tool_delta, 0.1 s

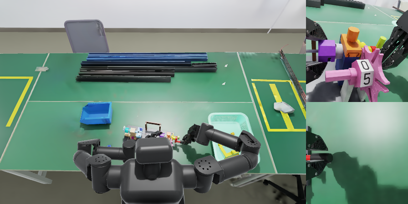R 227 1335 492, -30 95 3, -16 -2 -99, 20. L 47 1284 523, 59 57 57, -11 76 -64, 43. Camera 1384, 0 84 54, 100 1 0

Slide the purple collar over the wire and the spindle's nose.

R500500500500500500480 L500500500500500500457
